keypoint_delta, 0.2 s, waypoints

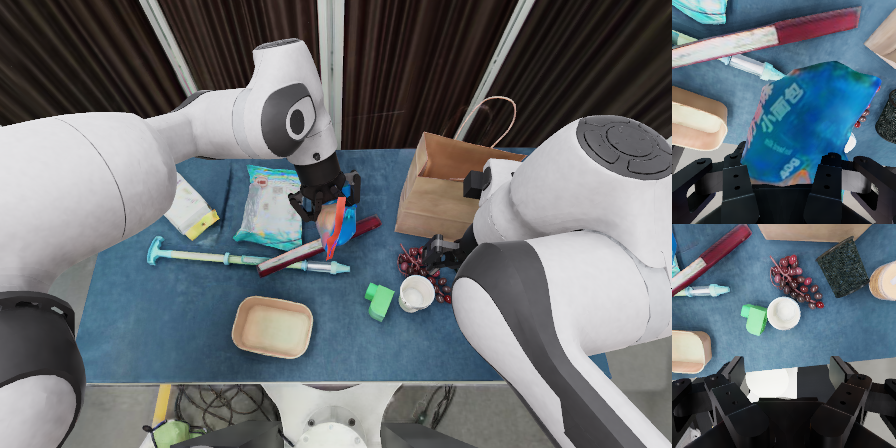R 187 555 168, -8 100 1, 99 8 -14, 76. L -6 660 303, 24 87 -43, 93 -8 35, 45. Camera 872, 0 91 41, 100 1 0

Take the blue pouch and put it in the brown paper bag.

R476495522490494486482504515 L483492517503488483517479473
